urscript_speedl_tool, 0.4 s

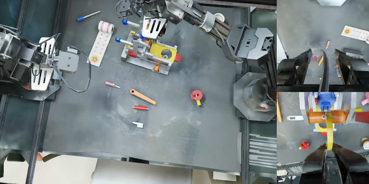R 82 680 332, 18 98 -6, 31 0 95, 8. L -242 668 184, 22 98 -2, 9 0 100, 48. Camera 919, 1 98 19, 100 -1 0

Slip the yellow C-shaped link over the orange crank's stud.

speedl(in_tool([-0.004, -0.012, 0.031, 0.00, 0.48, -0.04]), a=5) # right
rq_move(241) # right
speedl(in_tool([0.000, 0.000, 0.000, 0.00, 0.00, 0.00]), a=5) # left
rq_move(46) # left
